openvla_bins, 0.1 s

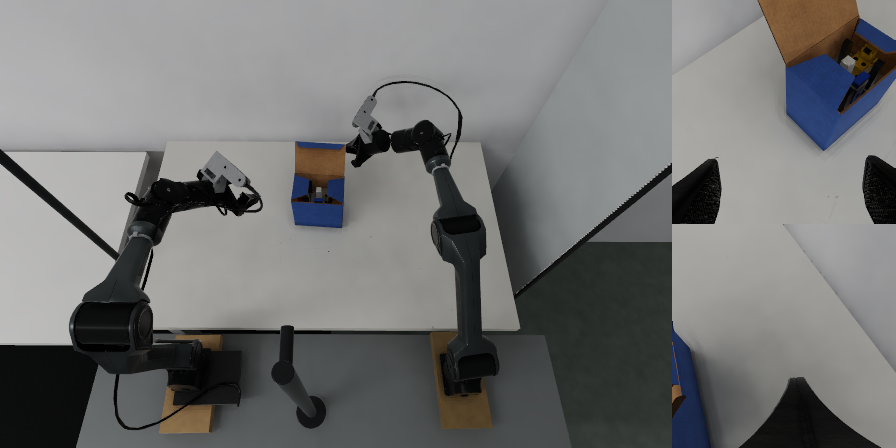R 36 -205 1105, -67 2 74, 44 -79 42, 0. L -219 -81 946, 51 -15 85, 72 61 -32, 79. Camera 1014, 0 -48 -88

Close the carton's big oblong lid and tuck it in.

126 132 118 126 129 128 0 128 128 128 128 128 128 216
